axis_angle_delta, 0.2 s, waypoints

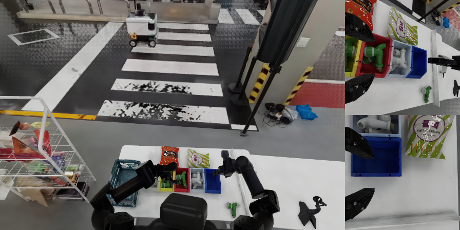R 487 -319 136, 16 0 -99, -2 -100 0, 69. L 446 17 201, 21 -59 -78, -98 -15 -15, 74. Camera -100 46 1386, 70 1 -72, 3 -100 1

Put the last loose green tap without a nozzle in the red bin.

right position: -1.5 -0.3 3.8; rotation: 0.32 -0.92 -0.23 0.5; gripper: 6.9
left position: 0.0 0.0 0.0; gripper: 7.4
